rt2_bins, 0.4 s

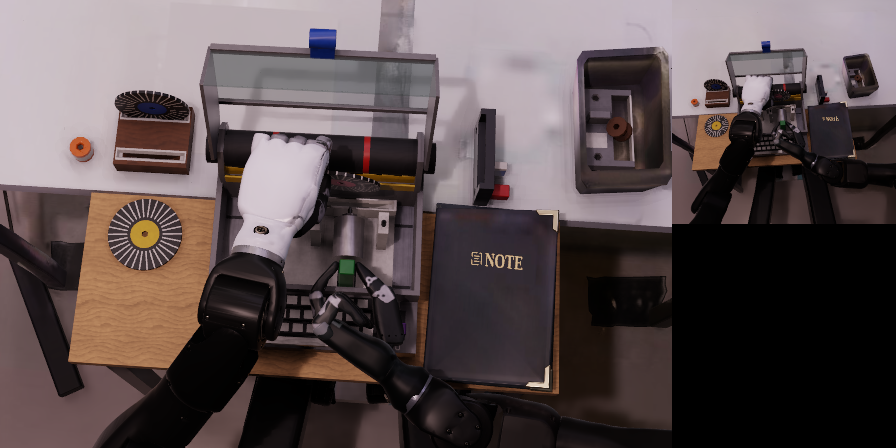R 451 -45 107, 97 3 -25, -1 100 9, 18, tips -28 94 160, -33 136 174, -34 100 113, -51 109 108, -69 116 101. L 543 -22 168, 30 -35 -89, 91 -16 38, 3, tips -11 118 149, -9 153 144, 8 124 97, 22 122 94, 44 125 93. Camera 157 -28 1267, 28 -1 -96, -2 -100 0

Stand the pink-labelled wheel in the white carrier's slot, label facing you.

0 128 128 128 128 128 128 255 128 128 128 128 128 128 128 128 128 128 128 128 128 128 128 133 123 126 146 148 146 255 128 128 128 128 128 128 128 128 128 128 128 128 128 128 128
